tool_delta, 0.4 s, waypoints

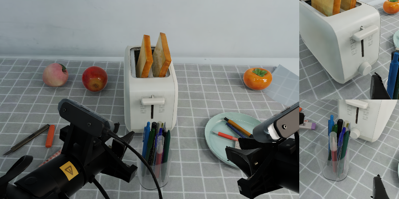R 156 330 246, -45 55 71, 84 -2 55, 26. L -43 358 299, 48 32 81, 85 6 -53, 27. Camera 525, 2 67 74, 100 -3 0

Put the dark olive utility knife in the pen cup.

R500500500500500500501 L459396501511438516499
